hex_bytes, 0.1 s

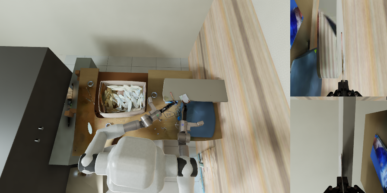R 297 1041 346, 13 0 99, 0 100 0, 2. L 214 1041 350, 82 8 56, 8 -100 2, 1. Camera 1204, -1 93 37, 100 1 0

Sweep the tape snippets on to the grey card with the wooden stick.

800800800800800800FFF7FA8187F0800800800FFF
